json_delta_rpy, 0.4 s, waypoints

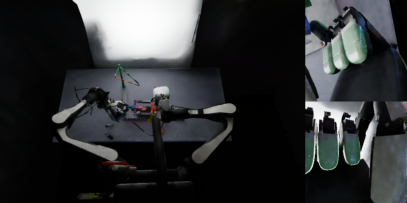R 382 -27 183, 6 54 -84, -100 9 -2, 0, tips 31 78 64, 35 55 70, 15 70 -3, 30 67 -19, 44 66 -31. L 383 156 121, 42 -82 -38, -64 3 -77, 17, tips 7 -95 85, 7 -51 88, 16 -80 19, 36 -79 13, 54 -79 7. Camera -132 25 1203, 46 -3 -89, -1 -100 2

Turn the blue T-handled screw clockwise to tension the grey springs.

{"right": {"position": {"x": 0.1, "y": 0.0, "z": 0.0}, "thumb": {"thumb_x": 0.1, "thumb_y": 0.0, "thumb_z": -0.1}, "index": {"index_x": 0.0, "index_y": -0.8, "index_z": 0.4}}, "left": {"position": {"x": 1.1, "y": 2.4, "z": 0.9}, "rotation": {"roll": -0.3, "pitch": -7.2, "yaw": 0.5}, "grip": 0.00, "thumb": {"thumb_x": -0.1, "thumb_y": -0.5, "thumb_z": 0.1}, "ring": {"ring_x": 0.0, "ring_y": 0.0, "ring_z": -0.1}}}
